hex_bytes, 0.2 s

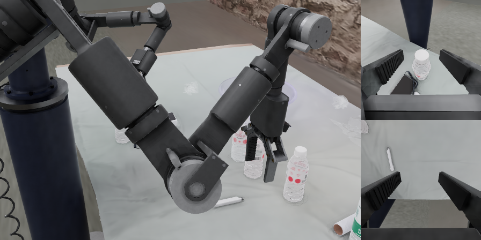R 173 523 715, -3 100 -1, 34 0 -94, 74. L -212 601 1267, -45 58 -68, -83 1 55, 73. Camera 784, 0 48 88, 100 0 0

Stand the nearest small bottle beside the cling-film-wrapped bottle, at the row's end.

80080080080080080001E7FA7FE81D800800800013
